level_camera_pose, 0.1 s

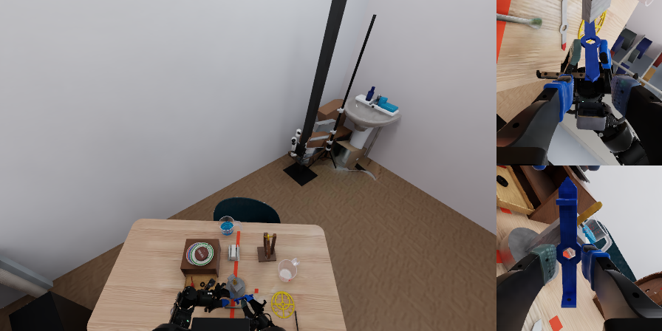R -8 1107 259, -63 -1 78, 49 -78 39, 24. L -76 1061 252, 82 57 6, 50 -77 40, 35. Camera 1204, 0 71 71, 100 -1 0
R498777315437499578549422539024 L481765313582557506550423540035

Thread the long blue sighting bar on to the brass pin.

R498776316437498578550422538000 L481765313582557506550423540036
